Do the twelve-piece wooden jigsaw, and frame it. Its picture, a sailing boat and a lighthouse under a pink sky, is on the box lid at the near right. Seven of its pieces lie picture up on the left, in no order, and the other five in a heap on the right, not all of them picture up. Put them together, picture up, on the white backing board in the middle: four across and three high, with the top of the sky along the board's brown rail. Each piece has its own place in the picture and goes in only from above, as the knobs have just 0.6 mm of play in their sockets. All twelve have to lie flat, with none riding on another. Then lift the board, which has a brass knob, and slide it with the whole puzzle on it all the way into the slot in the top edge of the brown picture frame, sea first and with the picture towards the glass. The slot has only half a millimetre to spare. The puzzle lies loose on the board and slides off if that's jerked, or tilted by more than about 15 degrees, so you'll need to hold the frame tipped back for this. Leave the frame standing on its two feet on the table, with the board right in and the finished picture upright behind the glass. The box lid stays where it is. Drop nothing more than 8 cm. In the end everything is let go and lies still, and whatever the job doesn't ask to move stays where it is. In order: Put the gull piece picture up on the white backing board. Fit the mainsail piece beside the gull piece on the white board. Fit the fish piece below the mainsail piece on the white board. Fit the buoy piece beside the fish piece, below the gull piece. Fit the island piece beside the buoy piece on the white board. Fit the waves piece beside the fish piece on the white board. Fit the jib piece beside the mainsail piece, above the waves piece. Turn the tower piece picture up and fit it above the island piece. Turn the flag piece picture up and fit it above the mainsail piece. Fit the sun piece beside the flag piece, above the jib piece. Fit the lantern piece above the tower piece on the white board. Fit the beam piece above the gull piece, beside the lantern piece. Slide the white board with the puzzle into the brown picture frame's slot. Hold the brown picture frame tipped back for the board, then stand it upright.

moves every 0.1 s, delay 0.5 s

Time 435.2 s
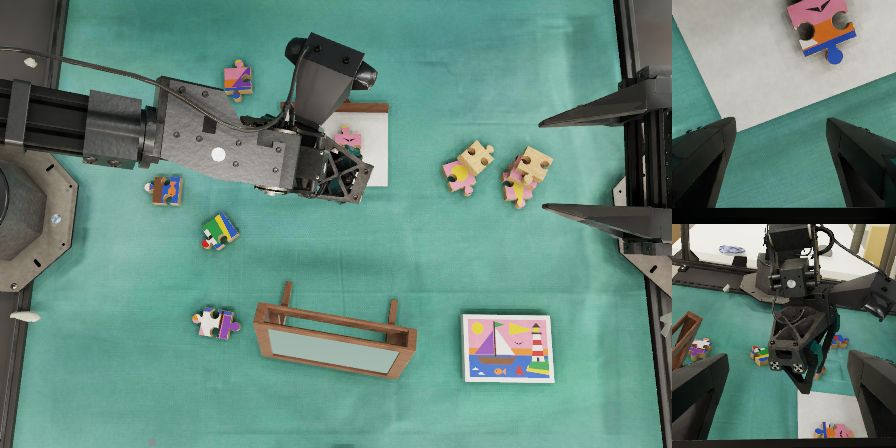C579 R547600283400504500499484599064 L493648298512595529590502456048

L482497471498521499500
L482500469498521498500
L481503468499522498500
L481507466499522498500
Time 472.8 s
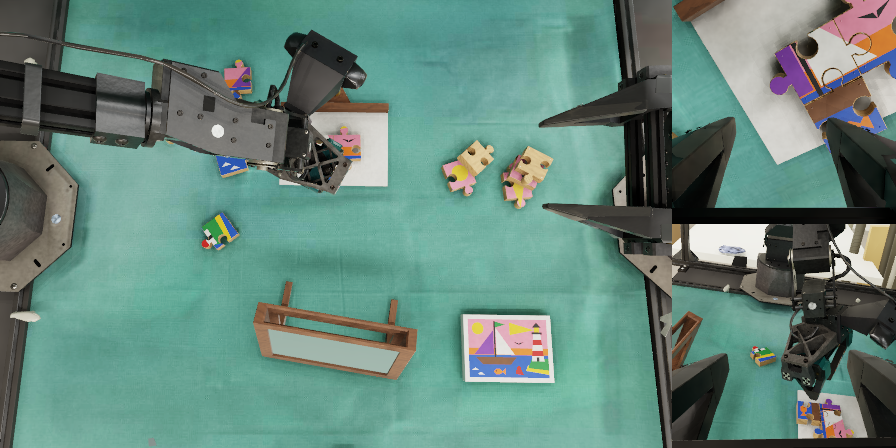C579 R547600283400504500499484599064 L487658306505597525584509446049

L482500505495519502505
L482501504496519502500
L482500504495518501500
L482500503495519501500
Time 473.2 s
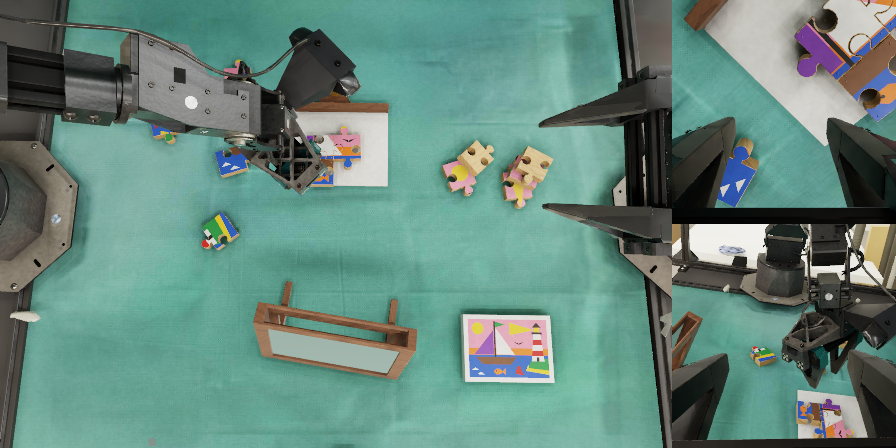C579 R547600283400504500499484599064 L482658307506598518566510425051

L482500504495519501500
L482501504495519501500
L482501504495519500505
L482501503495519500505
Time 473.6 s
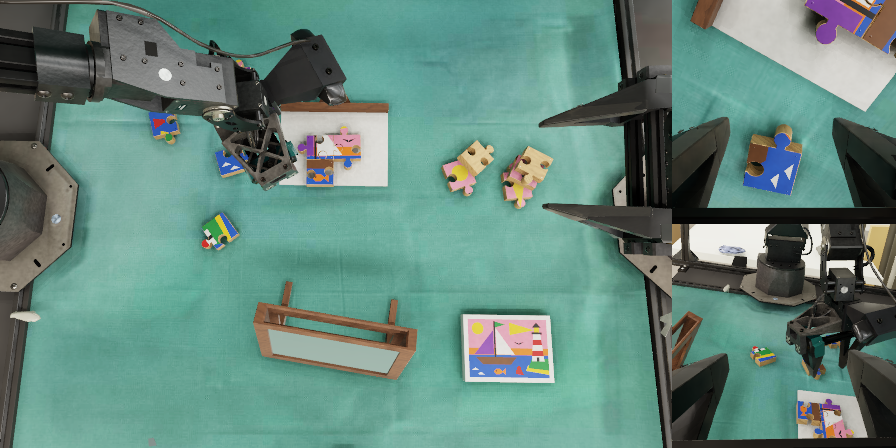C579 R547600283400504500499484599064 L476658309507599511543507410055

L481501503495518499500
L482501503495518499500
L481502503495518499500
L481502502495518499500
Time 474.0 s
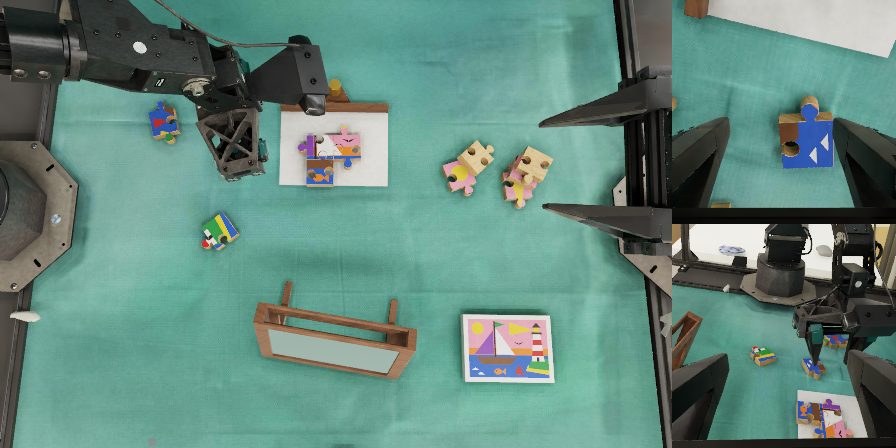C579 R547600283400504500499484599064 L471658311508600503516502401057

L482502502495519499500
L482502501495519498500
L482502501495518498500
L481502502495518498500
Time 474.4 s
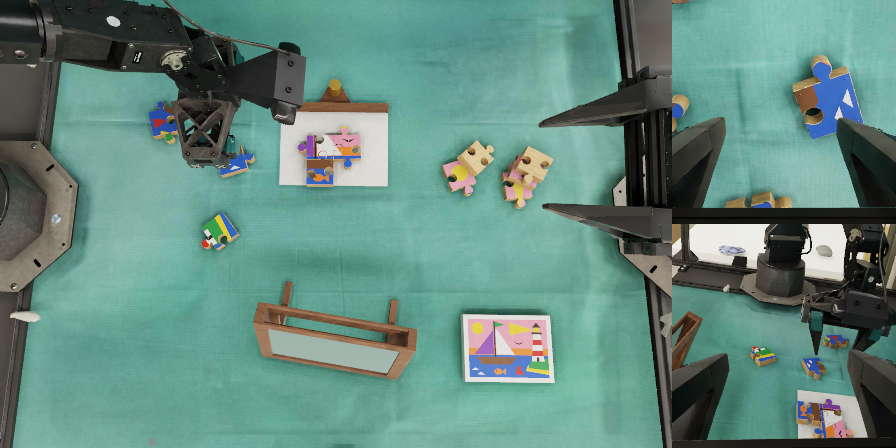C579 R547600283400504500499484599064 L466658313509600496489497401060

L482502501494519497500
L481503501494519497500
L482502501494518497500
L482502500495517496500
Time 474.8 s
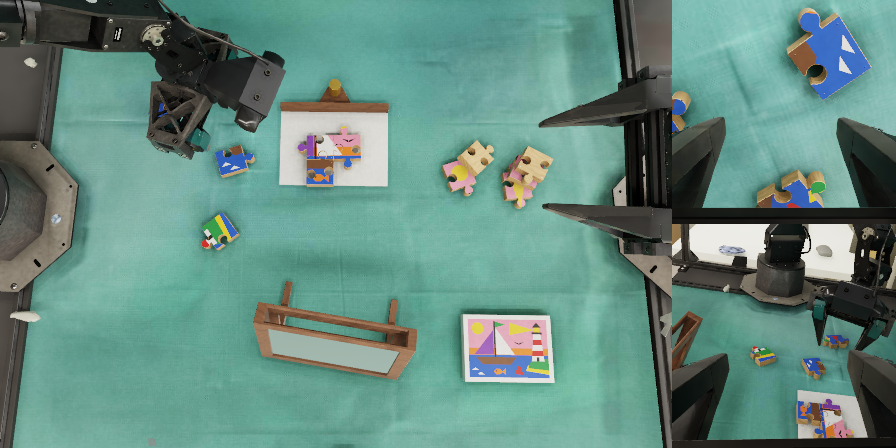C579 R547600283400504500499484599064 L461658315509599489462494408060

L482502500495518496500
L482503500494518496500
L482503500494518495500
L481503499494518495500
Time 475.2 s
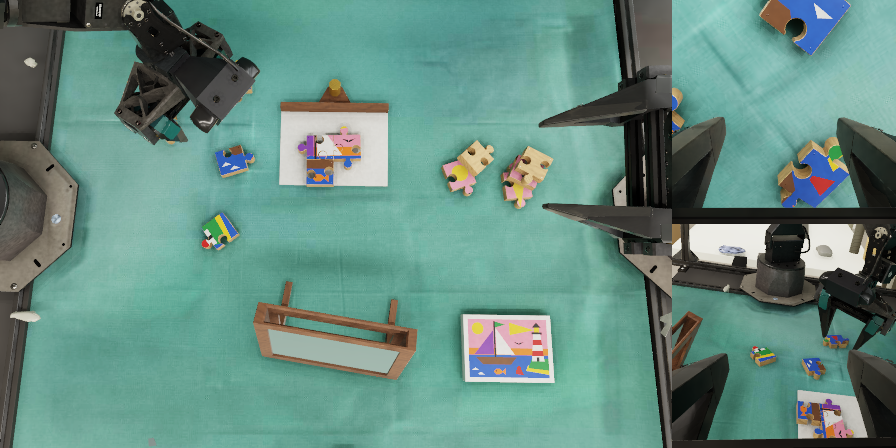C579 R547600283400504500499484599064 L455658317510598482438492422060

L483503499494516495500
L485502498495513496500
L487503497495510497500
L492503496496506498500
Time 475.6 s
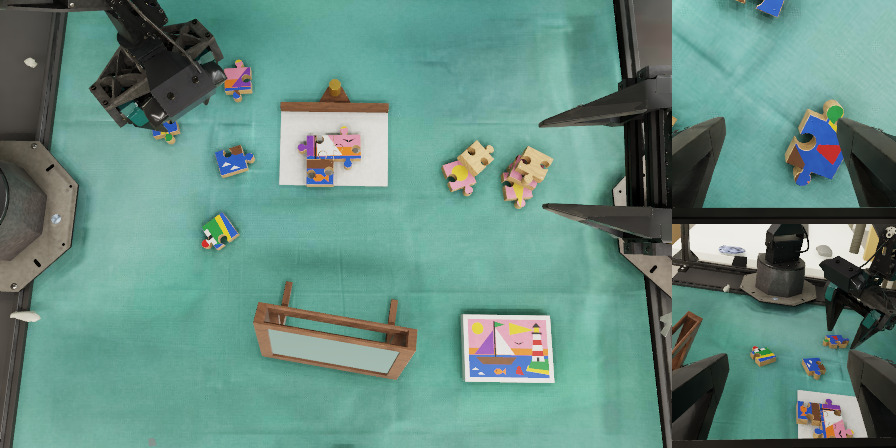C579 R547600283400504500499484599064 L450658318511596475420494441060

L492503495496505499500
L491504495495507498500
L489504496495508497500
L489504497495507498500
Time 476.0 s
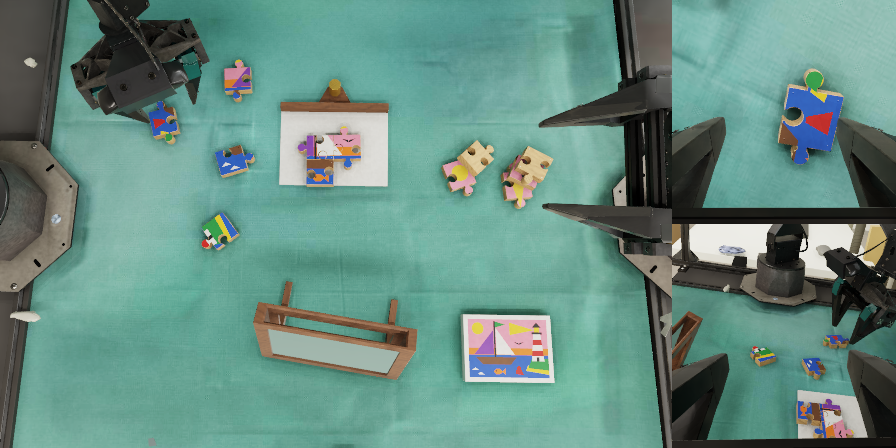C579 R547600283400504500499484599064 L446658320511595470409498459060

L492505494495504499500
L495505493496501501500
L496505493496499501500
L497504493496499501500
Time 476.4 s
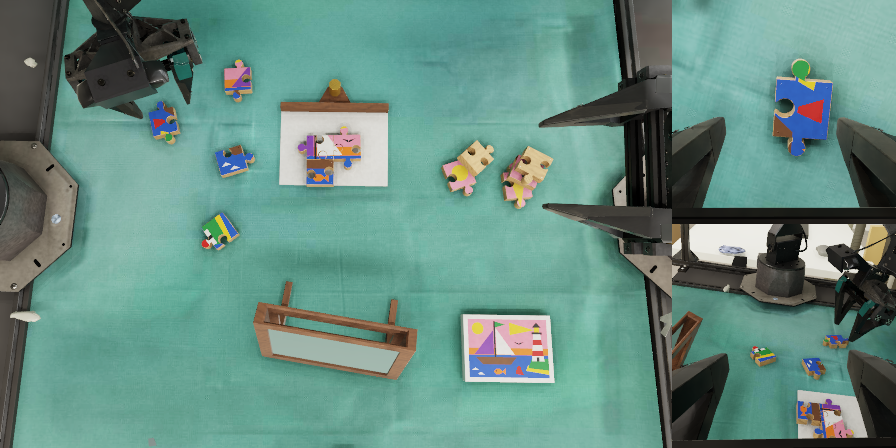C579 R547600283400504500499484599064 L444657321512594467405501469060

L496504493496499501500
L497504493497499501500
L498504495
L499502497
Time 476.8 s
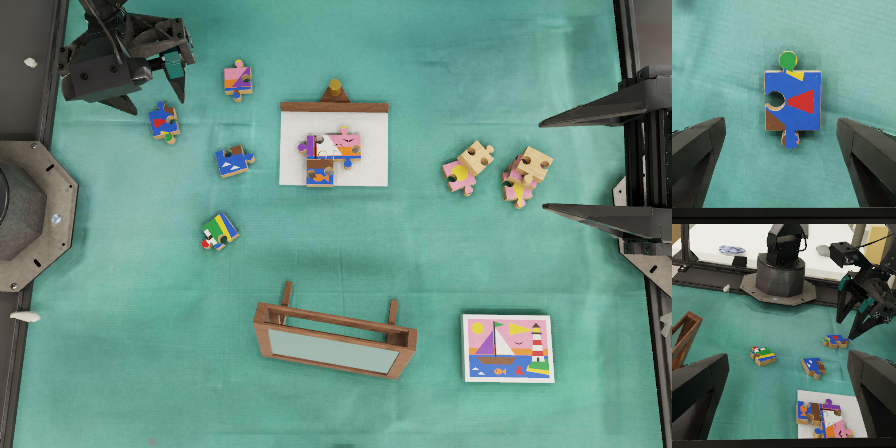C579 R547600283400504500499484599064 L442657321512593466404502473060

hold
hold
hold
L499506499
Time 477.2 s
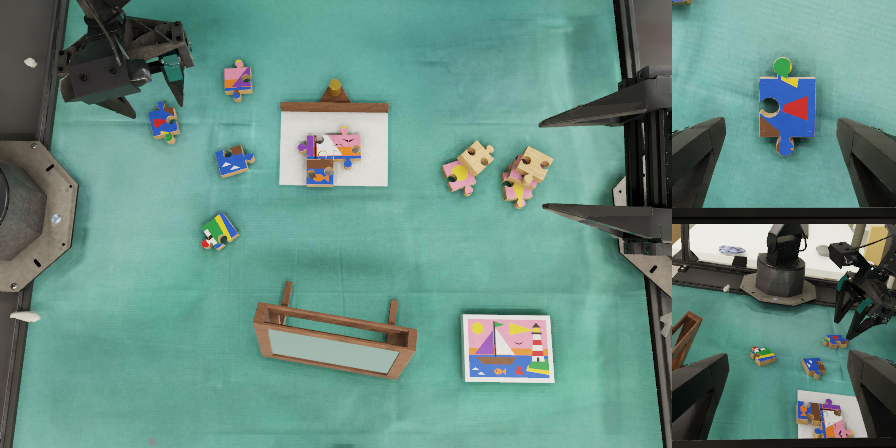C579 R547600283400504500499484599064 L442658320511593464404501473060

L500510499
L499512499
L500510499
L500507499
L500506499
L500507499
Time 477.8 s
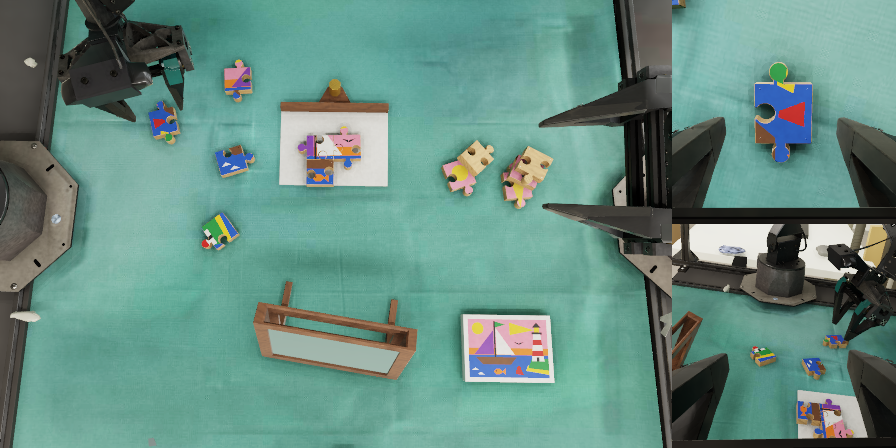C579 R547600283400504500499484599064 L441660319511592463404501472060

L500508500
L500507500
L500504500
hold
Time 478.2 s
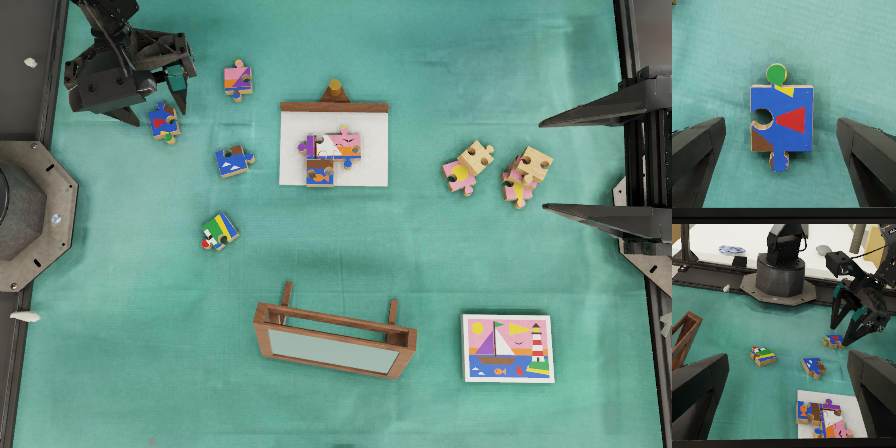C579 R547600283400504500499484599064 L441663319511592463404501472060

hold
hold
hold
hold
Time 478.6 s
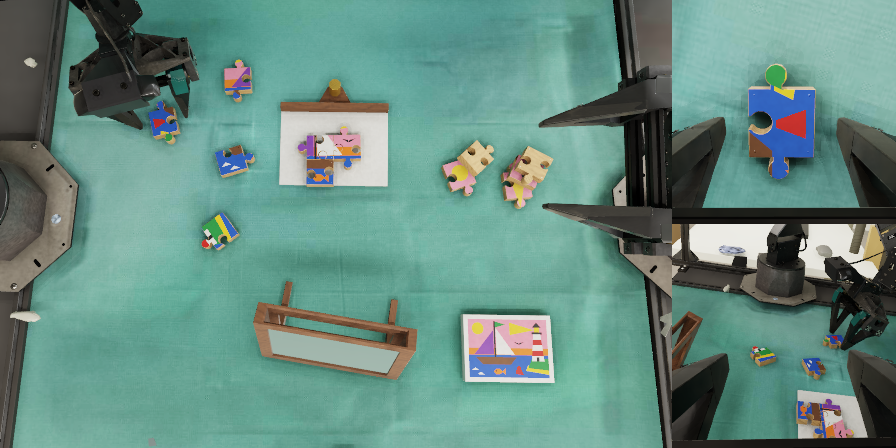C579 R547600283400504500499484599064 L441665319511592463404501472060

L500500500500500501465
L500500500500500500465
L501500500500500500478
L500500500499500500491
L500500500500500500491
L500500500500500500491
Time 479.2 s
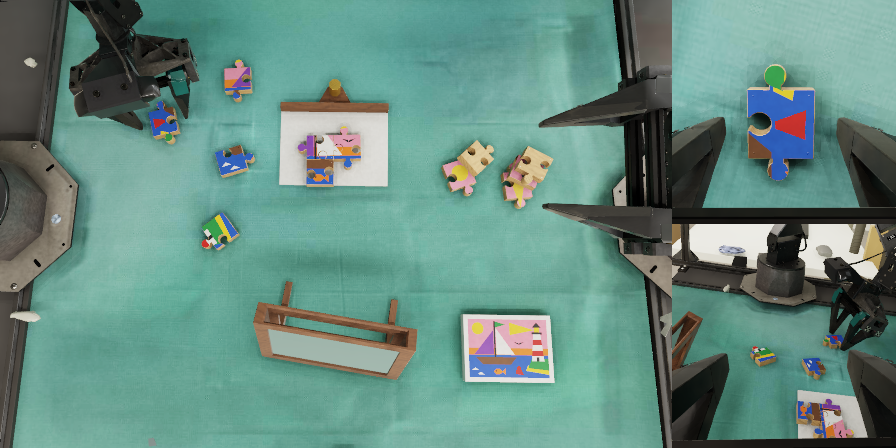C579 R547600283400504500499484599064 L441665319511592463404501473047

L501498501
L502496502501500499490
L502490502
L502485502
L508479501502497499490
L514476500503494500490
L525481498504489500490
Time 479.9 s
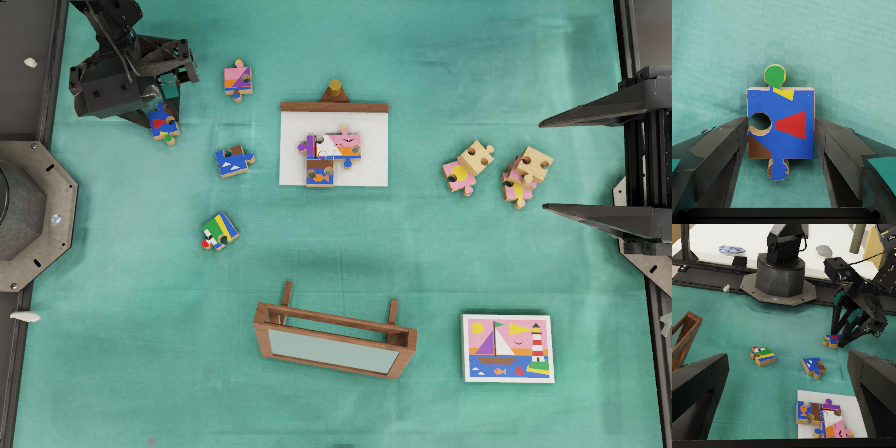C579 R547600283400504500499484599064 L441665319511592463404500473035

L533488496504484501490
L539492495504481500490
L542493495504481499490
L543494495503480499490
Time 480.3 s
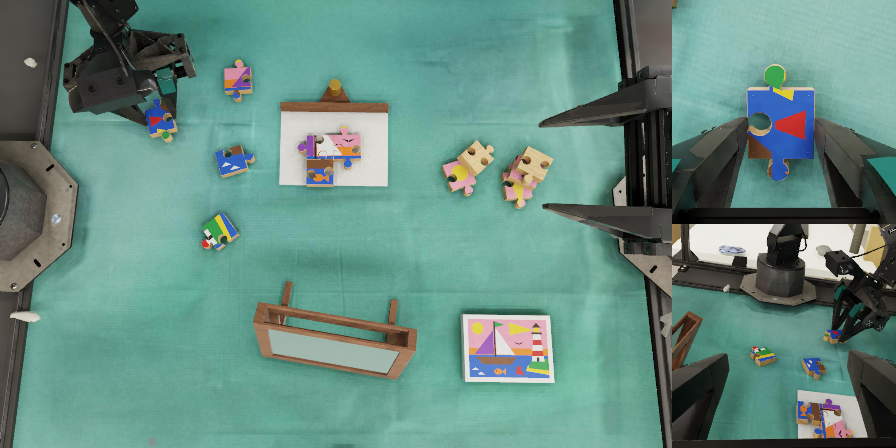C579 R547600283400504500499484599064 L442660318512592464405500468035

L542495495503480499490
L542495494503480499490
L543494494502480498490
L543494494502480498490
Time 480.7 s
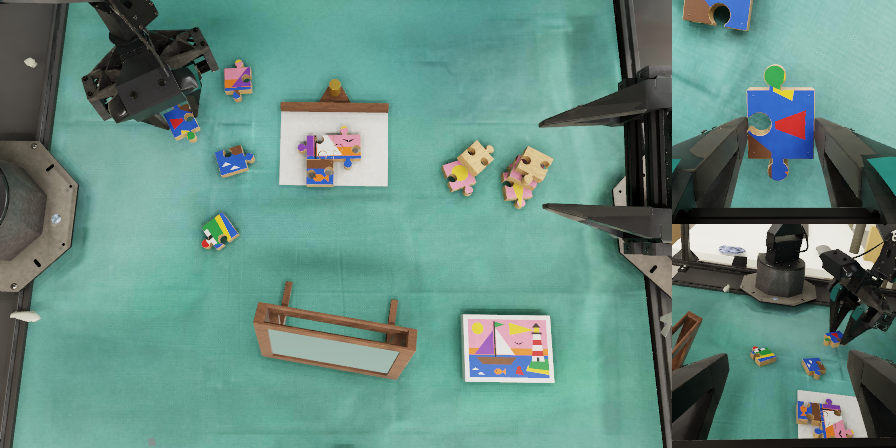C579 R547600283400504500499484599064 L453658316516594470415498448035

L543494495502480497490
L543494495502481497490
L544493495502481496490
L544493495502481496490
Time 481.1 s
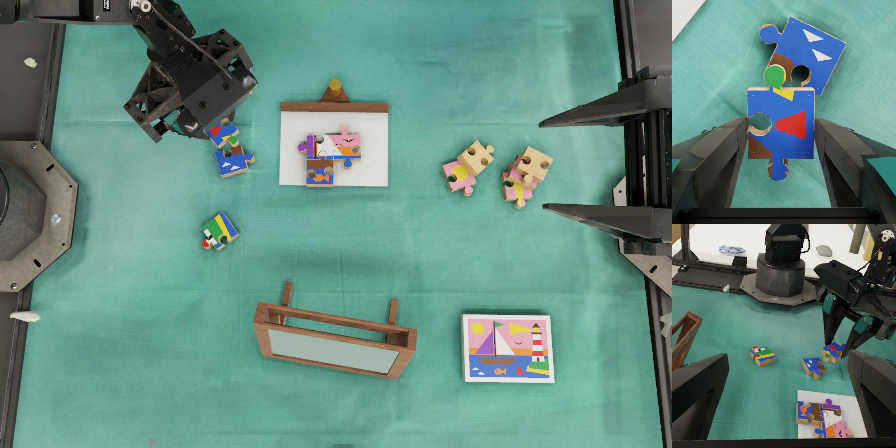C579 R547600283400504500499484599064 L466657313522595477432498427035

L544492495502481495490
L544492495502481495490
L544492495501480495490
L543491495501482494490
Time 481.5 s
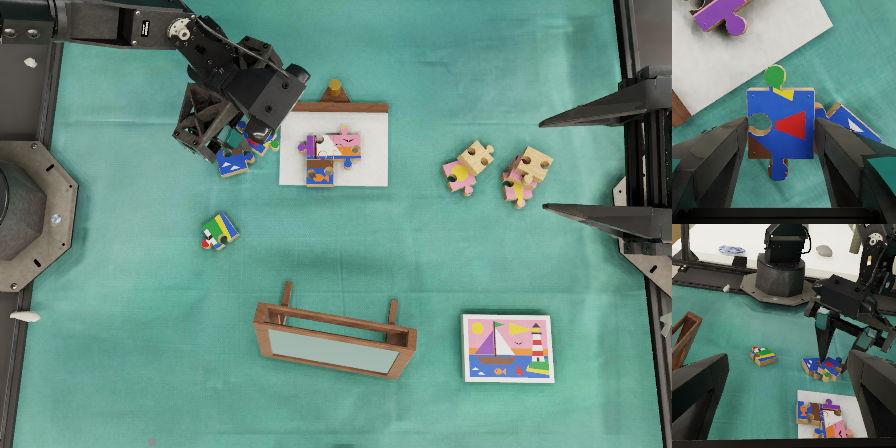C579 R547600283400504500499484599064 L479657310526595484453498412035

L540490495501484494490
L533490497501488494490
L527492496502491494490
L524494496501492494490
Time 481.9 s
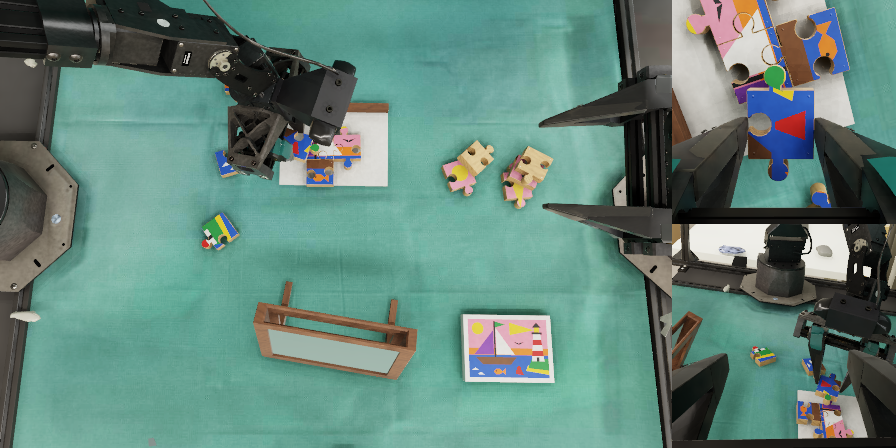C579 R547600283400504500499484599064 L492657307531595492478499402035

L521494495501493495490
L518493497501495495490
L514494497502498495490
L510495498502499496490
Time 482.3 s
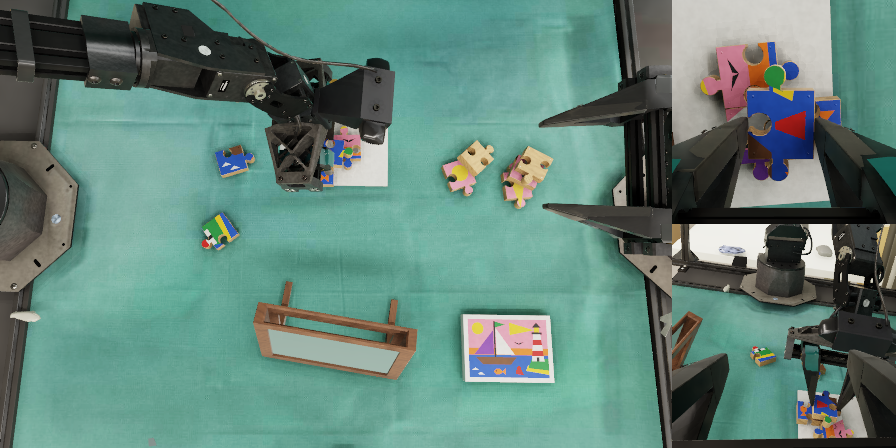C579 R547600283400504500499484599064 L501658305534594497496499400035

L509495497502500496490
L507497496501500496490
L506498495501501496490
L505497497501500497490
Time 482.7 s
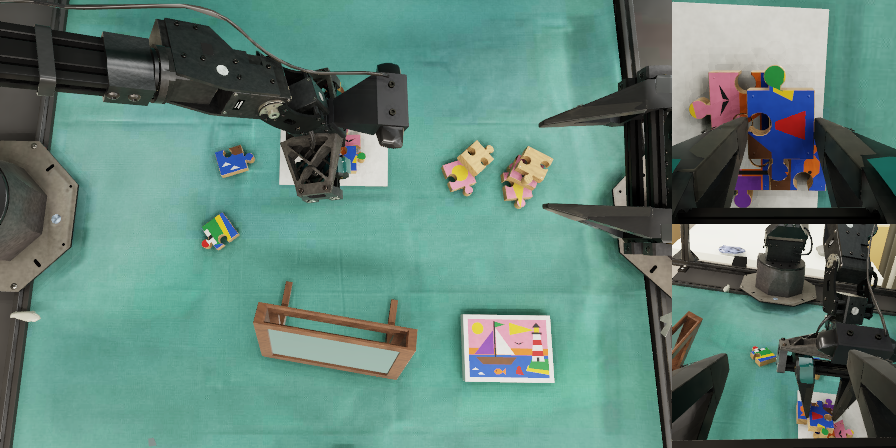C579 R547600283400504500499484599064 L505659303536593500503499400035

L504495499
L504494500
L504494500
L504494500
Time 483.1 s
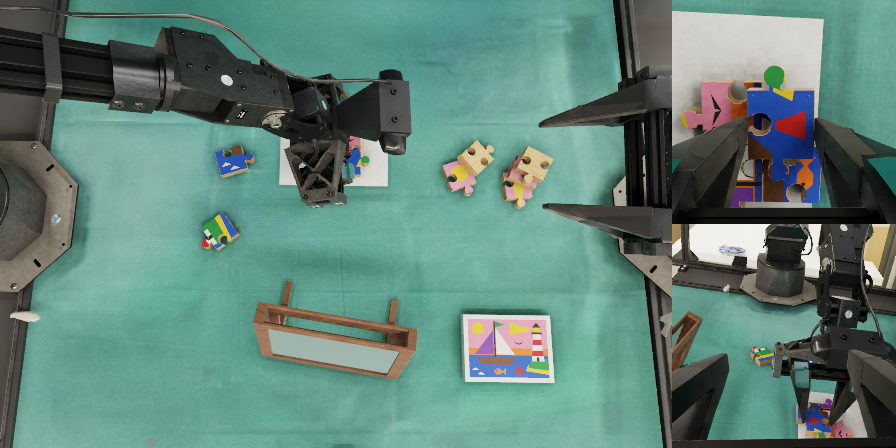C579 R547600283400504500499484599064 L506660302537593501503499400035

L504494500
L503494500
L503495500
L503495501
